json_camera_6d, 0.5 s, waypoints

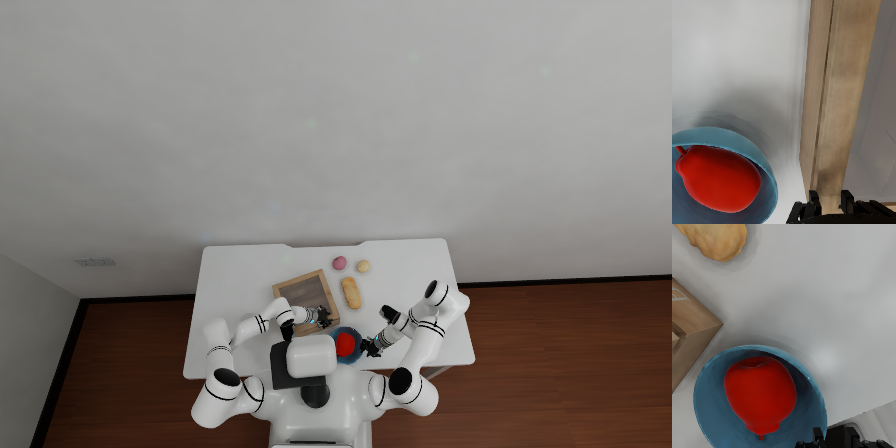R 116 499 1361, -33 55 77, 85 53 -2, 23. L -29 382 1430, 44 27 86, -36 -82 44, 24. Camera 1523, 2 -52 -85
{"right": {"position": [0.116, 0.499, 1.361], "rotation": [0.415, -0.643, 0.643, 0.848, 0.530, -0.017], "gripper": 0.023}, "left": {"position": [-0.029, 0.382, 1.430], "rotation": [-0.825, 0.500, 0.264, -0.357, -0.823, 0.442], "gripper": 0.024}}

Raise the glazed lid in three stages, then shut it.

{"right": {"position": [0.116, 0.500, 1.361], "rotation": [0.415, -0.643, 0.644, 0.848, 0.530, -0.017], "gripper": 0.023}, "left": {"position": [-0.028, 0.387, 1.440], "rotation": [-0.842, 0.484, 0.236, -0.355, -0.828, 0.433], "gripper": 0.000}}
